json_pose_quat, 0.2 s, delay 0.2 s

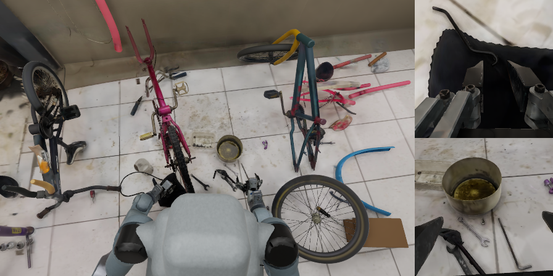R 296 -217 226, 79 10 -60, 13 -99 0, 101. L 256 217 40, 44 -38 -81, -66 -75 0, 25. Camera 63 -2 1463, 34 0 -94, 2 -100 0
{"right": {"position": [0.296, -0.217, 0.226], "rotation": [0.029, -0.892, -0.058, -0.447], "gripper": 0.101}, "left": {"position": [0.256, 0.217, 0.040], "rotation": [0.107, 0.890, -0.338, 0.287], "gripper": 0.025}}

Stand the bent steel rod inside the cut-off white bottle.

{"left": {"position": [0.261, 0.212, 0.029], "rotation": [0.107, 0.890, -0.338, 0.288], "gripper": 0.024}}
